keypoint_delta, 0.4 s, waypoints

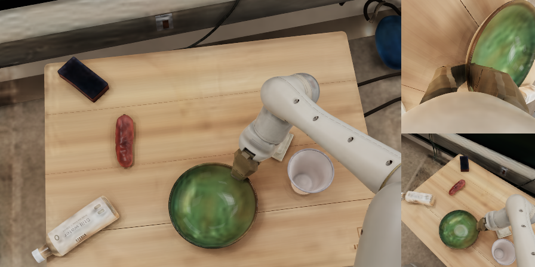R 87 1289 371, -36 82 -45, -51 -57 -64, 10. Camera 1334, 0 94 35, 100 0 0

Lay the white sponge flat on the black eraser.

R499501501520520521484479476
